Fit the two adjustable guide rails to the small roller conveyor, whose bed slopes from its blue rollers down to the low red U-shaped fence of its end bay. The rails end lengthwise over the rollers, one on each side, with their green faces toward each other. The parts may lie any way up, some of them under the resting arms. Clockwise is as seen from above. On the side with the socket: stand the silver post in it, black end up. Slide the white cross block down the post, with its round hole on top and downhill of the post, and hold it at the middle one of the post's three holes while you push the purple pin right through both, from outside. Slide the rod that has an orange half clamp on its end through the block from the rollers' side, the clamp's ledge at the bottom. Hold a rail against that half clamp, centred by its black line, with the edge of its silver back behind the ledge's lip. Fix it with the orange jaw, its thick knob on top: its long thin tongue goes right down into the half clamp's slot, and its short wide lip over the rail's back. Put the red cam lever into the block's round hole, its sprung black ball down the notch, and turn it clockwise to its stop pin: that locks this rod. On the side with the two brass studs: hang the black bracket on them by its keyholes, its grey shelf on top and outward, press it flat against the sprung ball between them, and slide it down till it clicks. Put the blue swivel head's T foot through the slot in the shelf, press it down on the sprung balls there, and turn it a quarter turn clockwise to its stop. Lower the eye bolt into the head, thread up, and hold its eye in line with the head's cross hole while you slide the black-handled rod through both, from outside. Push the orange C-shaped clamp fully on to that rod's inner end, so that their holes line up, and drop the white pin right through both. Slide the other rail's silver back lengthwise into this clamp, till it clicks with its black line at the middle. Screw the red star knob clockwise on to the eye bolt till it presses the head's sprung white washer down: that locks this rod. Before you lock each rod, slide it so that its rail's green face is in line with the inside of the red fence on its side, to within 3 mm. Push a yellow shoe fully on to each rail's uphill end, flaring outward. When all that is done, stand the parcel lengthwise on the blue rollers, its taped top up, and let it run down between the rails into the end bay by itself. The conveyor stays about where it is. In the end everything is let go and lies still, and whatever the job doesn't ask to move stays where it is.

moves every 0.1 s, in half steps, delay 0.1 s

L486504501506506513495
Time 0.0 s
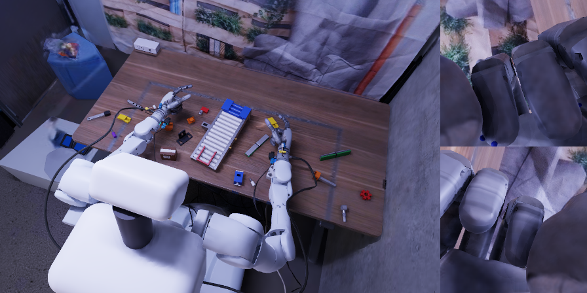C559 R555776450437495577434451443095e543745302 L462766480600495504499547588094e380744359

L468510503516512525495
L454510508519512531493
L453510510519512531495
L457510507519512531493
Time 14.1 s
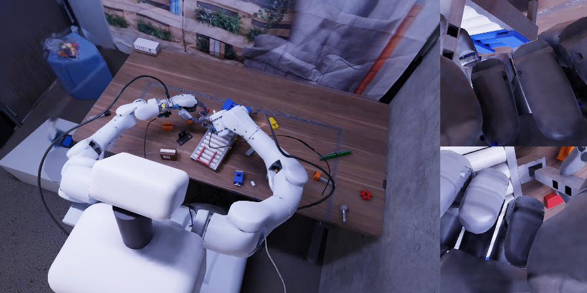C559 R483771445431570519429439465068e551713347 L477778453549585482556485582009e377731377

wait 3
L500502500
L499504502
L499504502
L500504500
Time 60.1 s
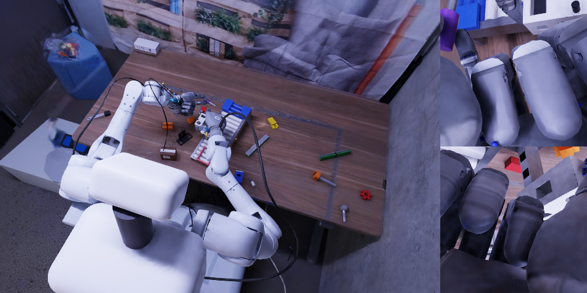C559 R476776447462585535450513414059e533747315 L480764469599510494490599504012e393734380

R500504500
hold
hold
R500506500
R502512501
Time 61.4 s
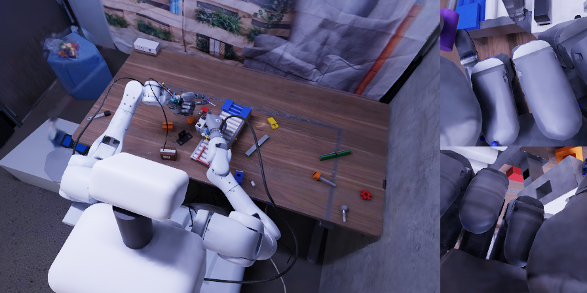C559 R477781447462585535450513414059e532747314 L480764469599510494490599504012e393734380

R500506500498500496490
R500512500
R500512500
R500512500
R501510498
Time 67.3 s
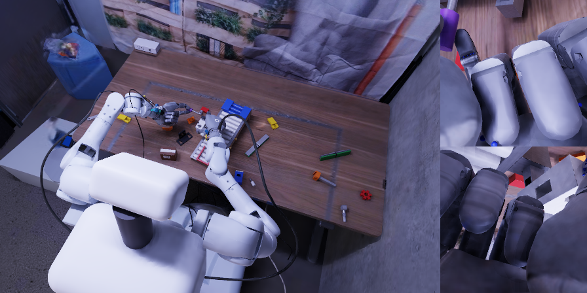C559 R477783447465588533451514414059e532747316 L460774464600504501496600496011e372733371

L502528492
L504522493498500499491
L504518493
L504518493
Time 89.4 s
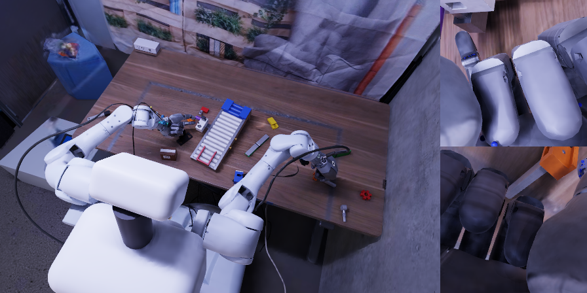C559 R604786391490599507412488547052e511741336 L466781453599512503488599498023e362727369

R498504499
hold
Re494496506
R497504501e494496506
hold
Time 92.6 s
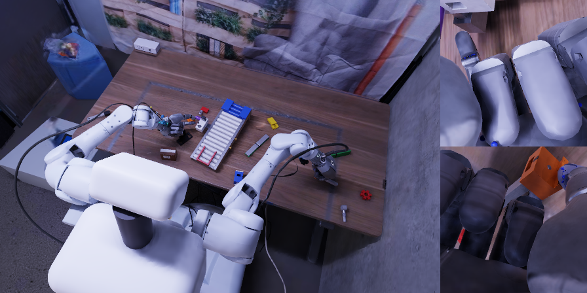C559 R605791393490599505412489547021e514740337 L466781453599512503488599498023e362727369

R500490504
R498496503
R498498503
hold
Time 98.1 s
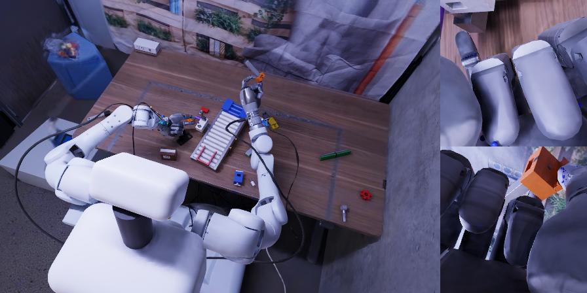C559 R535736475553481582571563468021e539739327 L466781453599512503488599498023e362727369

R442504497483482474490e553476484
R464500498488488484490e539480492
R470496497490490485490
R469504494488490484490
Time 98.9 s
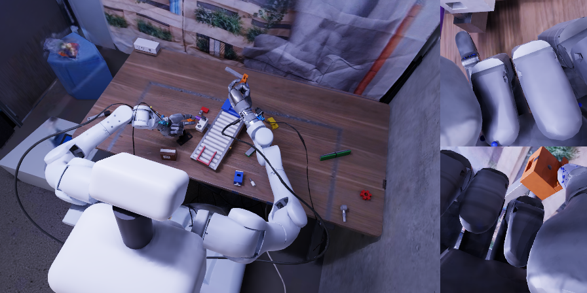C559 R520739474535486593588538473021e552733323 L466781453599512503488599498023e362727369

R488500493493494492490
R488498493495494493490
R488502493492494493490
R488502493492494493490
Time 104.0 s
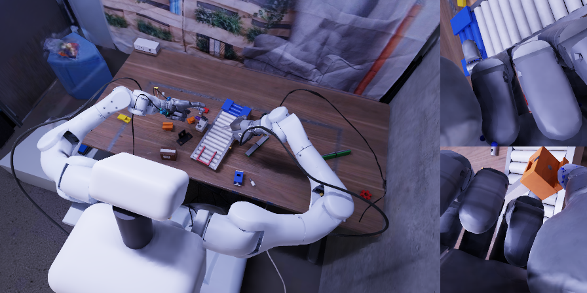C559 R521761430506558581597478509021e575701321 L478751446594521472490593535049e360715377

L553482480522530506500
L546490480523530508500
L543490481523530508500
L539496481522530510500
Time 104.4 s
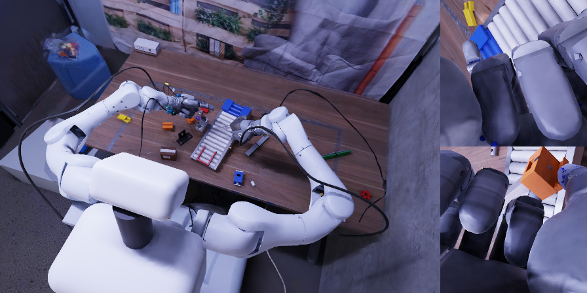C559 R521761430506558581597478509021e575701321 L488748443583534456495584555050e365713384

L536500481523530513500
L531504481523528513500
L529506482523528513500
L525508484523528516500
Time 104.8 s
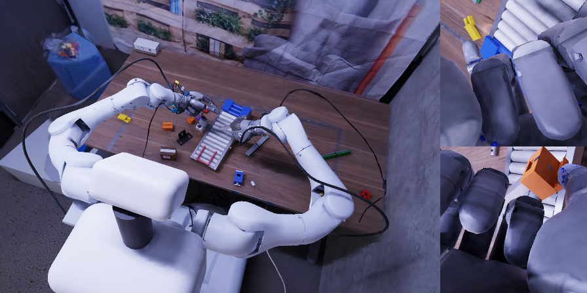C559 R521761430506558581597478509021e575701321 L493749440572547449499575566050e368710388

L520508489522526517500
L524510486522526517500
L529514482524526518500
L534510473515516511500
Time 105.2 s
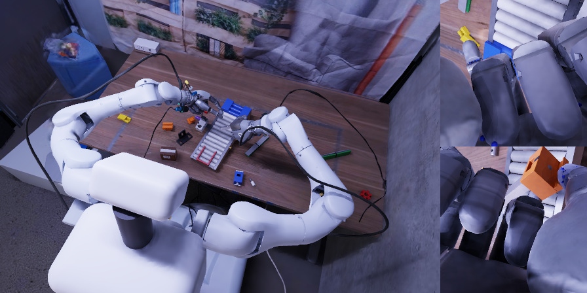C559 R521761430506558581597478509021e575701321 L497752439553565446504561579050e372705394

L534504473505508503500
L528502479
L522502485
L517500487
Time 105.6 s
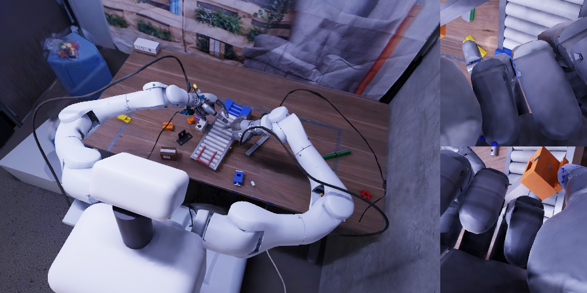C559 R521761430506558581597478509021e575701321 L502753435549569447507558581050e377705396

L515500486
L514502487502502501500
L516502488
L516502488
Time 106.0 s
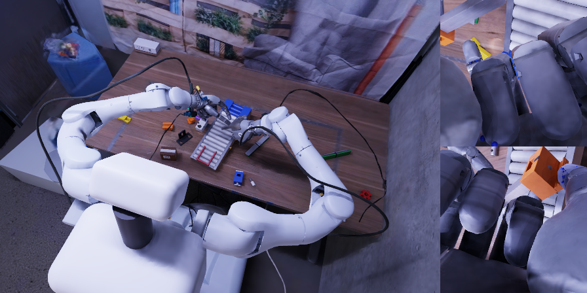C559 R521761430506558581597478509021e575701321 L505754433548570447507557582050e379706397

L511500493
L506498494
hold
hold
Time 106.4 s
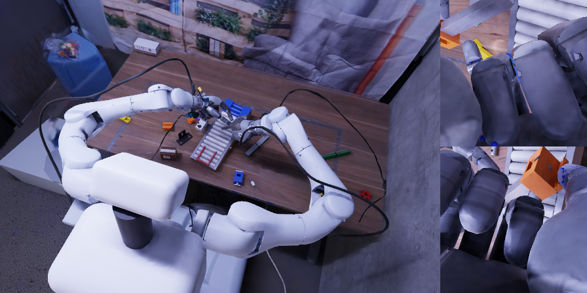C559 R521761430506558581597478509021e575701321 L506754432548570447507557582050e380706397

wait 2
L514502508
L527504518
L533506523
L534506522
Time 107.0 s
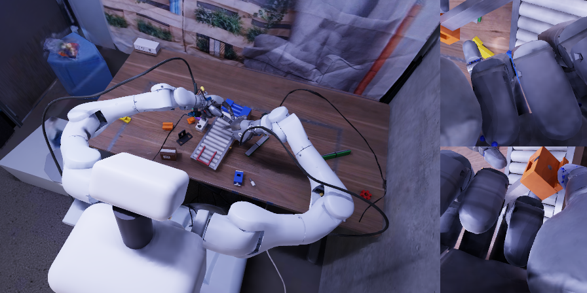C559 R521761430506558581597478509021e575701321 L509754434548570447507557582050e383707398

L533510514500502500495
L530512508500502500495
L522512501
L514512496
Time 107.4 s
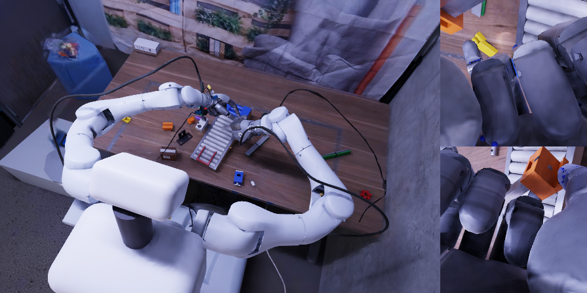C559 R521761430506558581597478509021e575701321 L515756437548570447507557582049e389707400

L511510493
L508512493
L506510494
L505512491
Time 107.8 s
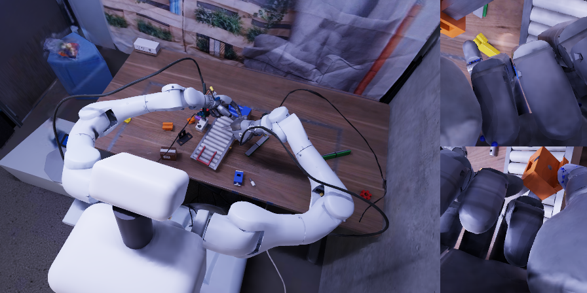C559 R522761430506558581597478509021e575701321 L517758436548570447507557582048e391708400

L508512491
L505510491
L504506493
L503506495
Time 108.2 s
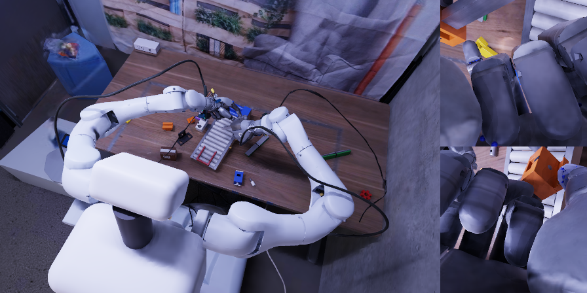C559 R522761430506558581597478509021e575701321 L518759435548570447507557582048e391709400

L503504495
L502504497
L501502498500502500460
L501502498500502500460
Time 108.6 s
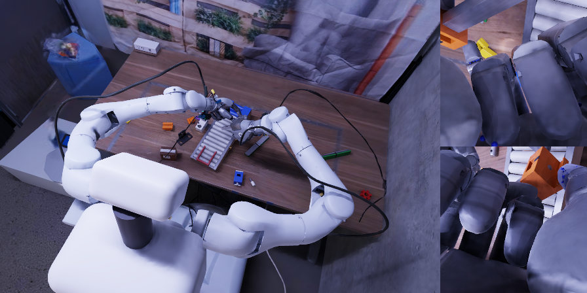C559 R521761430506558581597478509021e575701321 L518760434547570447508557582041e391709400

L501500498500500500469
L501500498500500500469
L501500498500500500469
hold
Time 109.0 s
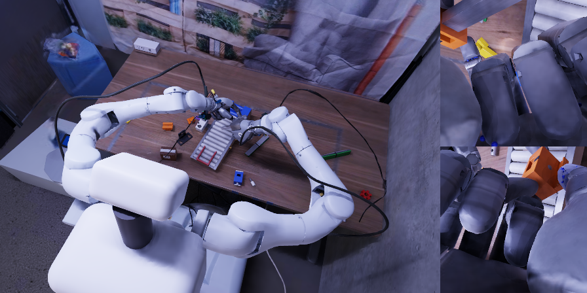C559 R521761430506558581597478509021e575701321 L518760435547570447508557582034e391709400

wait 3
R500500500500502500518
R500500500500502500518
R500500500500500500515
hold
hold
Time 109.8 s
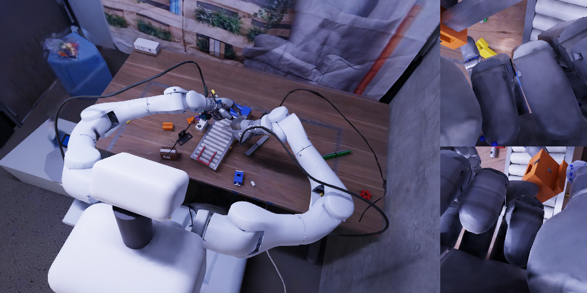C559 R522760430507558581597477508033e575701321 L518760434547570447508557582034e391709400

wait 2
R499500495
R498496492
R498490483
R499486477
R501480470
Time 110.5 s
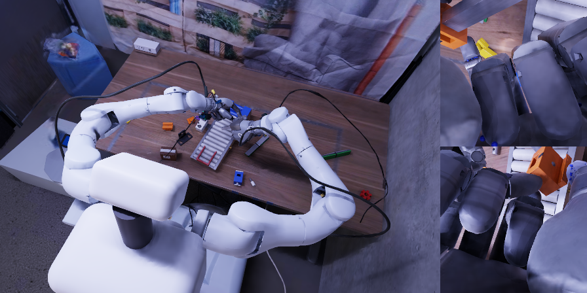C559 R521759428506558581597478509033e576700319 L518760434547570447508557582034e391709400

R498476467
R500486479
R500496491
R502502497
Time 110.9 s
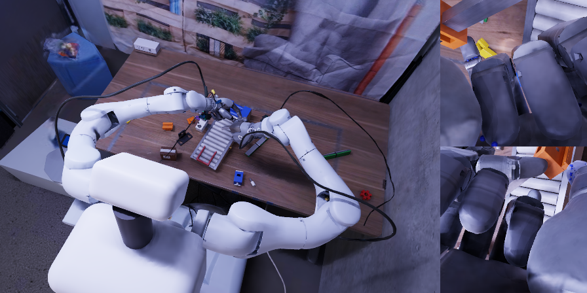C559 R521756424506558581597478509033e578698316 L518760434547570447508557582034e391709400

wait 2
R493502475 L488490500513508501490
R486502455 L478480499527516501490
R483510444508494502500 L469476501533518503490
R485514445517488503500 L467480502535518504490
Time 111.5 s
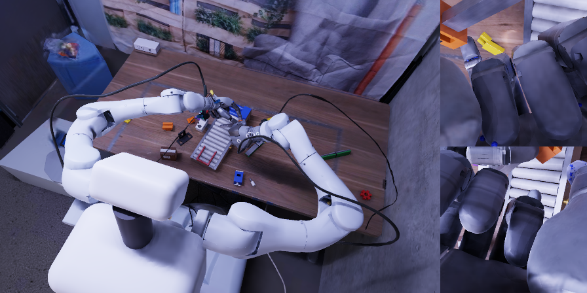C559 R519755418505557582597478509033e579697311 L516757434544576453514547587034e387707400

R494526462521482503507 L468486500535518504490
R498528483523480504507 L468492500533518503490
R502532492525480505509 L468502500533518503490
R504534493525480505506 L468510500533518503490
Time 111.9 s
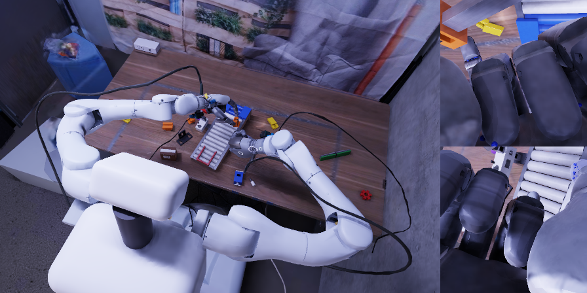C559 R517757414493541591596478518040e580695298 L511754434537587468525524594034e379702398

R504538493524478507508 L467522497533518503490
R505536496524478507507e488542484 L466530499533518503490
R506534497524480507509e487550490 L468554500530516503490
R504530500524484507507 L469572498528514504490
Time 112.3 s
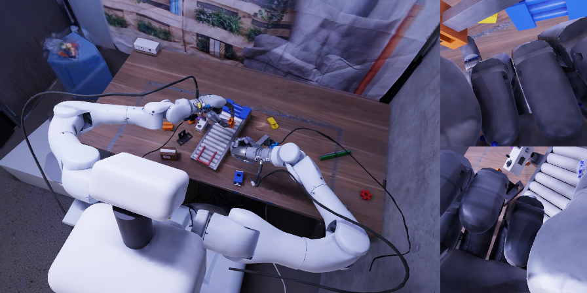C559 R517762414476521595593477529050e579700294 L506757435533593486538500593034e372701395

R504524500517488503500 L474568497519510504490
R503522499516488504507 L477568496514508503490
R502518501520484505506 L480570502515508502490
R504522500516488504500 L481570501512506502490
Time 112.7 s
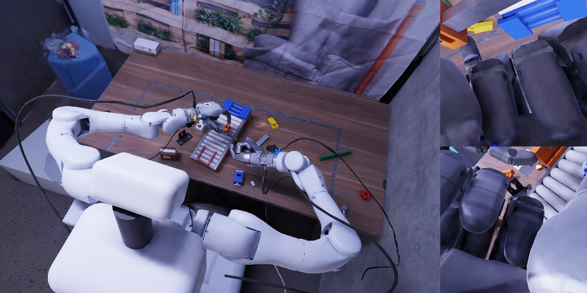C559 R517765414465506593590474536059e576708295 L502769435531595498545487588034e369704393

R501524507519486504505 L480564502506502501490
R498524512523482504505 L481554505504502500490
R499518511516490504500 L485536505
R494510522505498503500 L493516501
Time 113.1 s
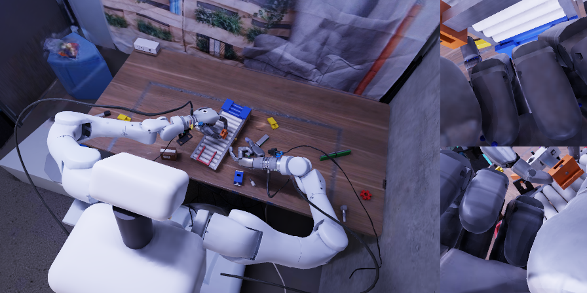C559 R517769415455493589586471542063e572717300 L499779435531595502547483586034e369707391

R487506527502498501500e498498536
R482504527e499492538
R485504522503498499500
R487504518
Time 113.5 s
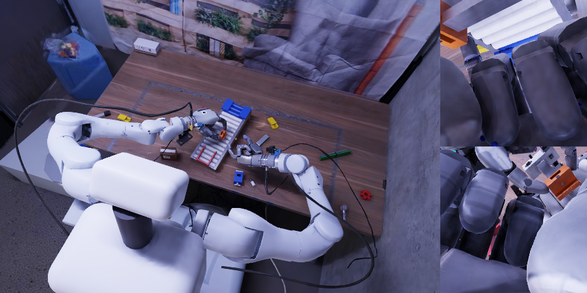C559 R515771420453490588586471542064e571718306 L497781436530595502547483586034e369708391

R489504515
R492502514e500492521
R492502514e502488522
R493504512500498500500
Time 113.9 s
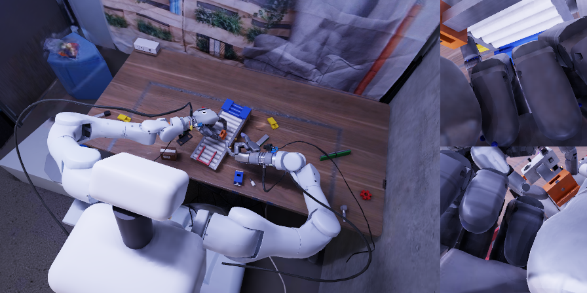C559 R513771423453489588586471542064e570719310 L498781436531595502547483586034e369708391

R494502510
R495500504
R499500502
hold
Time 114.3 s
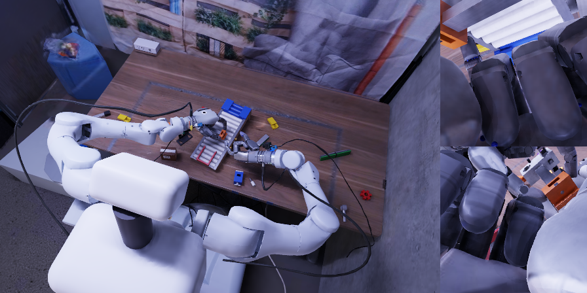C559 R512772424452489587585471543064e570718312 L498781436531595502547483586034e369708391

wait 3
L498500503
L497502505499500502490
L494502506
L494500506
L494500506
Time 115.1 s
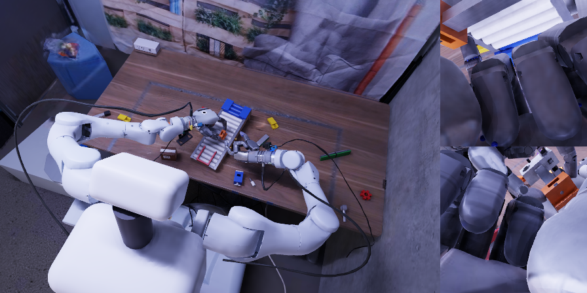C559 R512772424452489587585471543064e570718312 L497781436530595502548483586034e369708391

L493500508
L492500507
L492500507
L491500508
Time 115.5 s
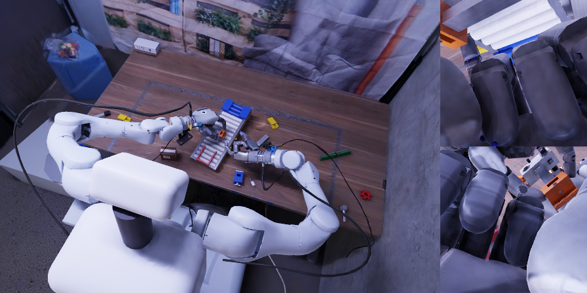C559 R512772424452489587585471543064e570718312 L497781436530595502548483586034e369707391

L492498507
L493500508
L495500509
L496500507
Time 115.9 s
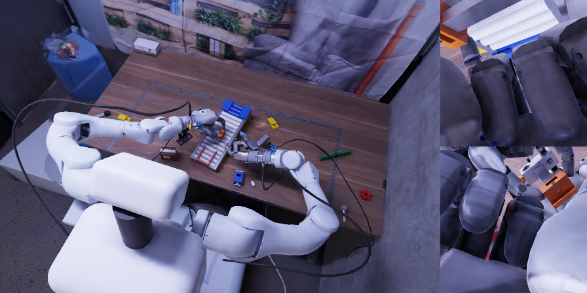C559 R512772424452489587585471543064e570718312 L496781436530595502548483586034e368707390

L497500505
L497500505
L497500505
L497500505
L497498505
L497498505
L498500503
L498500503
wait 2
L498500503
hold
L499498502
L501498498499500502490
L498498499
L497498501
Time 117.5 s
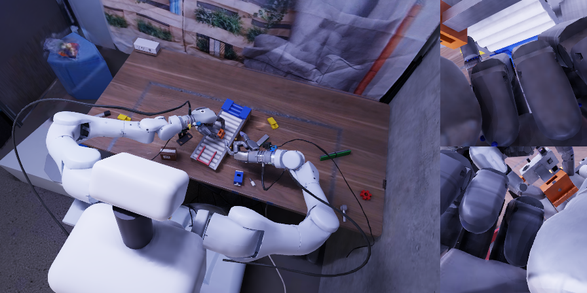C559 R512772424452489587585471543064e570718312 L495781437529596502548484586034e368707390

L495500501
L495500501
L494500503
L494500503
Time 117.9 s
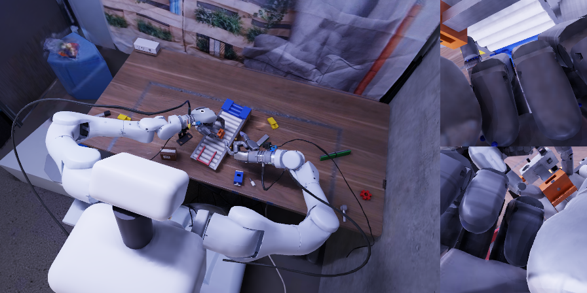C559 R512772424452489587585471543064e570718312 L495781437529596501548484586034e368706390

L496500502
hold
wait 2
L494500503500502500490
L488498505
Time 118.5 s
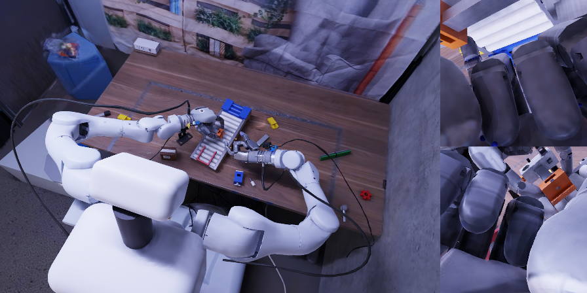C559 R512772424452489587585471543064e570718312 L495781437529596501548484586034e368706390

L486500508
L485500510
L486500508
L486500508
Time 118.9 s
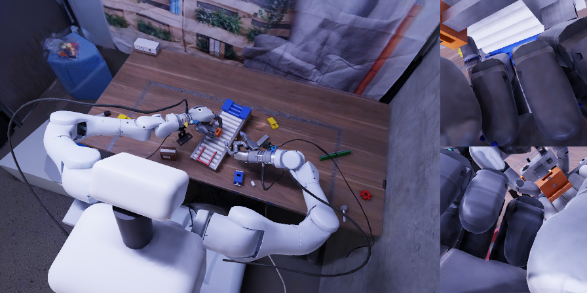C559 R512772424452489587585471543064e570718312 L492781438529596501549484586034e366705390

L484500512
L485500510
L486500508
L486500508
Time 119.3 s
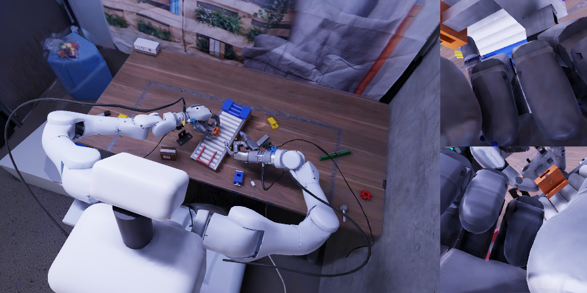C559 R512772424452489587585471543064e570718312 L489781440529596501549484586034e365704389

L493500505
L496500502
L499498502
hold
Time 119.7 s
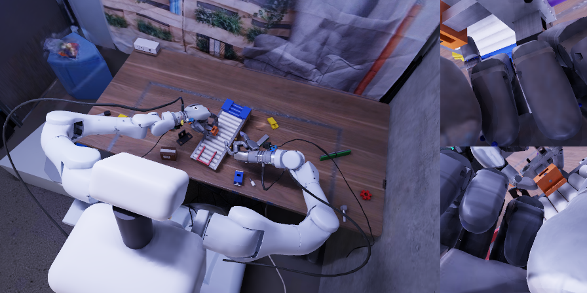C559 R512772424452489587585471543064e570718312 L488781441529596501549484586034e364704389

hold
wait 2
L495500504
L490500506500498500490
L486500508
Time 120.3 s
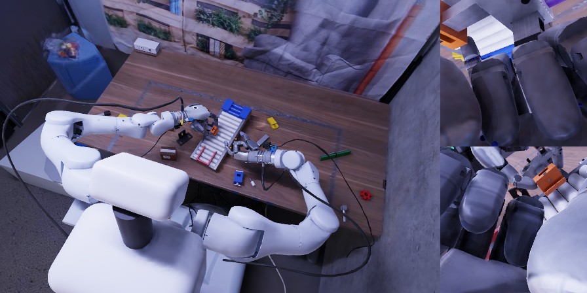C559 R512772424452489587585471543064e570718312 L487781441529596501549484586034e364704389

L486500508
L487500506
L486502508
L487500506
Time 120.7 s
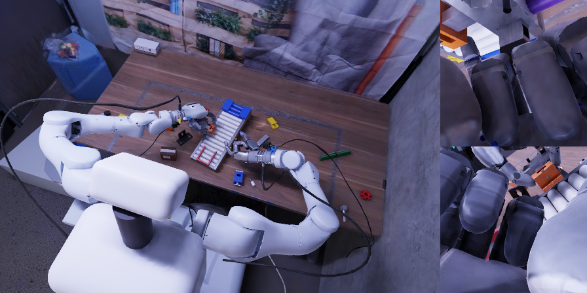C559 R512772424452489587585471543064e570718312 L485781443529596501548484586034e363703388

L489500507
L492500507
L493500505
hold
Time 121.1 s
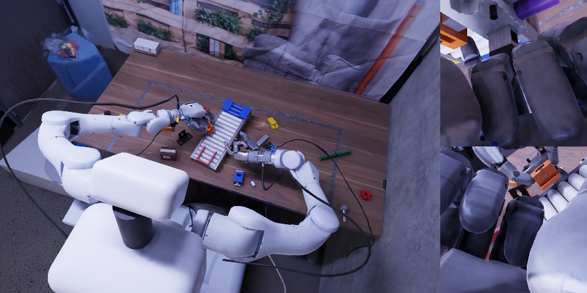C559 R512772424452489587585471543064e570718312 L483781444529596501548484586034e362702388

hold
hold
hold
L500500500500500500517
L500500500500500500517
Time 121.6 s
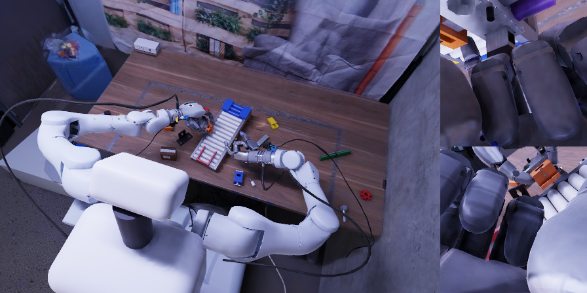C559 R512772424452489587585471543064e570718312 L482781444529596501548484586034e362702388

L500500500500500500515
hold
hold
hold
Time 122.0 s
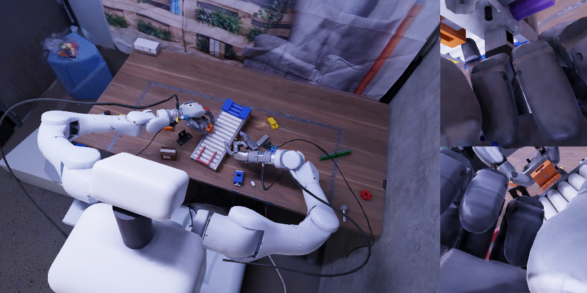C559 R512772424452489587585471543064e570718312 L482781444529596501548484586044e362702388

hold
L500498500
L498494499
L497486498
L494480499
L493474501
L490470501
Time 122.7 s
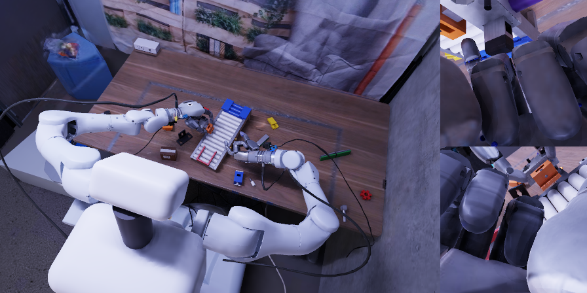C559 R512772424452489587585471543064e570718312 L482778444529596501548484586044e360701387

L493480501
L496492502
hold
hold
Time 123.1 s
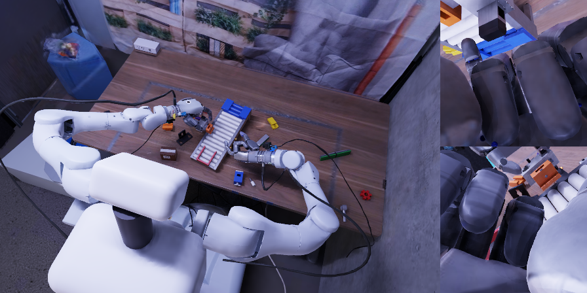C559 R512772424452489587585471543064e570718312 L481775444529596502548484586044e359699386

hold
R518498513501508503500
R534494524501518507500
R552494534499526511495
R562496537498528512495
R547498527498520508500
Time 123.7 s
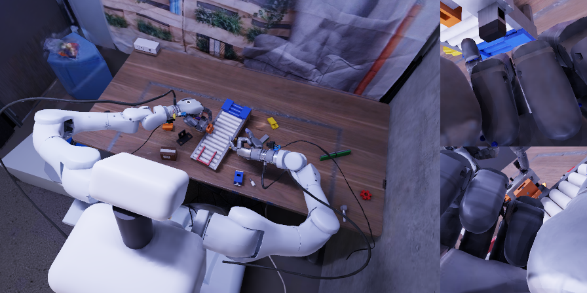C559 R519770430465486592592476532062e570719311 L480775444529596501548484586044e359699386

R548498525498520508500
R556494532498524512500
R551496527497522510500
R552498525498522508492
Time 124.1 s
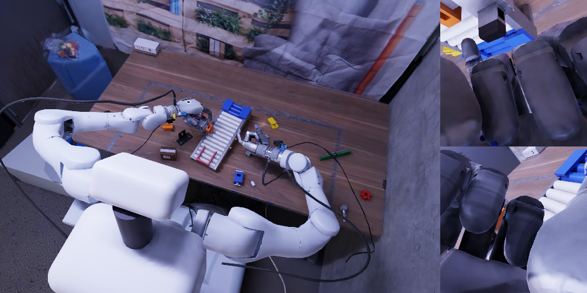C559 R529769436480486597597483518061e570719310 L480775444529596501548484586044e359699386

R560496527497526510492
R552498523497522510500
R552496518497522510500
R562496521496526511500
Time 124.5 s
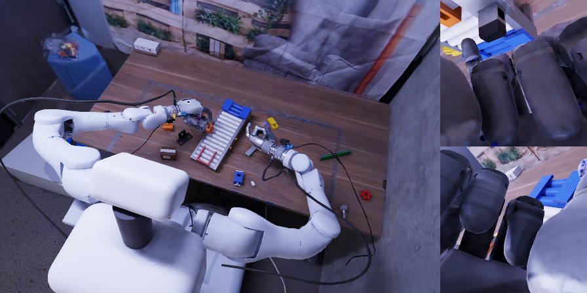C559 R539768441497487599600490502052e570719308 L480775444529596501548484586044e359699386

R552496518496522507500
R552496514496522507500
R561496514496526511500
R553498512495520509500
